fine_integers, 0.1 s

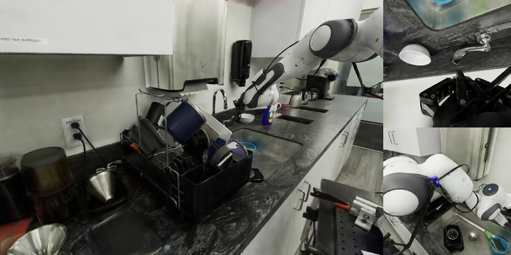R 685 -562 149, 59 -43 -69, 59 81 1, 0. Camera 251 562 442, 55 -77 -34, -82 -58 -1
68522,-56224,14873,7347,22281,-3069,36

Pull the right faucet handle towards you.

69931,-57246,14654,7110,21945,-3198,43
